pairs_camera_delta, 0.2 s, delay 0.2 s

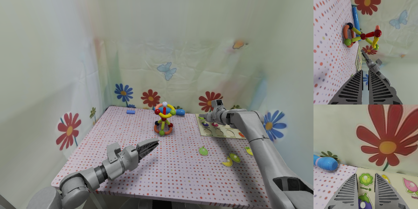R 332 74 890, -8 4 100, 100 -5 8, 50. L -5 178 595, 77 -27 58, 7 -87 -49, 15. Base. Camera 587, 0 -84 -54

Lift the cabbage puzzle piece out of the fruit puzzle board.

R: position x=-1 y=+5 z=+13 grip=-20 | L: rotation rx=+0.0 ry=+0.0 rz=+0.0 grip=-1 | base forward=+0 left=+0 turn_left=+0.0
